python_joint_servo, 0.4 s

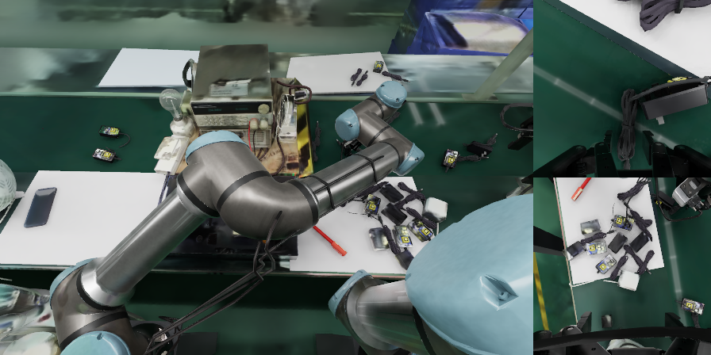R joints 40 -96 98 -92 -90 51, 391 -558 309, 0 0 -100, 98 -17 0, 88. L joints 36 -28 40 -106 -81 -84, 652 -308 26, 17 4 -98, -49 87 -5, 41. Camera 73 -3 755, 53 1 -85, 2 -100 0
right.servo_j([0.703, -1.673, 1.714, -1.609, -1.573, 0.883])
right.gripper.move(0.088)
left.servo_j([0.622, -0.482, 0.690, -1.847, -1.407, -1.462])
left.gripper.move(0.041)

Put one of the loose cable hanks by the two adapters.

left.servo_j([0.624, -0.470, 0.694, -1.862, -1.406, -1.462])
left.gripper.move(0.040)
